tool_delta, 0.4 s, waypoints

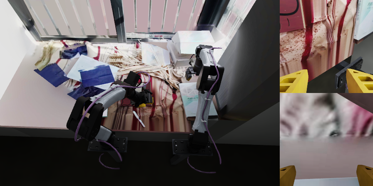R 374 889 645, 4 99 -11, 100 -3 8, 71. L 42 800 407, 66 75 -1, 75 -66 0, 43. Camera 907, 0 86 51, 100 0 0

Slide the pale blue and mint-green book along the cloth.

R482487504504497504499 L500499500500500500499
